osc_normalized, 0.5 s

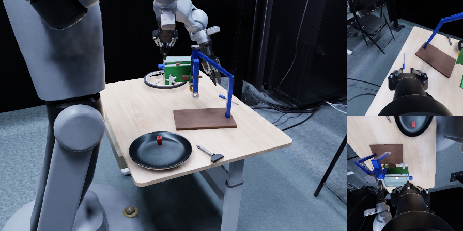R 366 150 258, 13 47 -87, -96 29 1, 10. L 643 209 75, 15 -47 -87, -92 -39 6, 30. Camera -24 -905 628, 33 81 -49, 93 -38 -1

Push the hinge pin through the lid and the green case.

[0.003, -0.002, -0.001, 0.000, 0.000, 0.000, 1.00, 0.030, 0.011, -0.084, 0.046, -0.039, -0.026, 0.41]
